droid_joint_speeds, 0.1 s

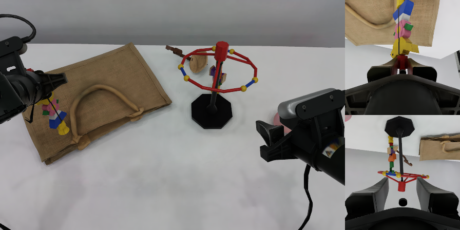R joints 18 64 -26 11 2 -9, 280 -166 248, 75 37 -55, -41 91 5, 44. L joints -15 82 -46 56 30 -79, 369 306 238, 67 24 -71, -37 93 -3, 17. Camera 4 1 698, 54 4 -84, 3 -100 -2

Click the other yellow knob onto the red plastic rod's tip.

[0.00, 0.00, 0.00, 0.00, 0.00, 0.00, 0.55, -0.06, 0.05, -0.12, -0.13, -0.37, 0.20, 1.00]
